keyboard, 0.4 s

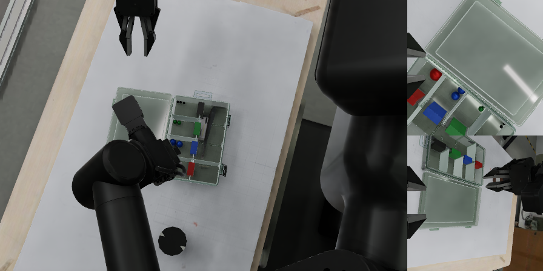R -143 964 420, -4 62 -79, -100 0 5, 31. L -87 1021 172, 3 100 7, 87 -6 49, 23. Camera 1103, 0 97 23, 100 0 0

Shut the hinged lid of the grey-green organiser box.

L> a24 w2 k3 q15 l2
